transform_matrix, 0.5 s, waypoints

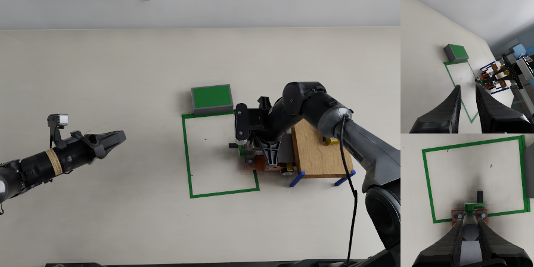R 307 -131 104, 0 28 -96, 100 -1 0, 22. L 307 182 157, 52 -79 -33, -36 -55 75, 21. Camera 3 3 850, 41 -1 -91, -2 -100 0
right matrix: 0.006 1.000 0.001 0.307 0.960 -0.006 0.280 -0.131 0.280 0.000 -0.960 0.104; gripper: 0.022
left matrix: 0.772 -0.361 0.523 0.307 0.273 -0.554 -0.786 0.182 0.574 0.750 -0.330 0.157; gripper: 0.021

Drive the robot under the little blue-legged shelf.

right matrix: -0.008 1.000 0.003 0.307 0.964 0.006 0.267 -0.175 0.267 0.005 -0.964 0.105; gripper: 0.000
left matrix: 0.779 -0.355 0.516 0.306 0.269 -0.554 -0.788 0.181 0.566 0.753 -0.336 0.156; gripper: 0.020
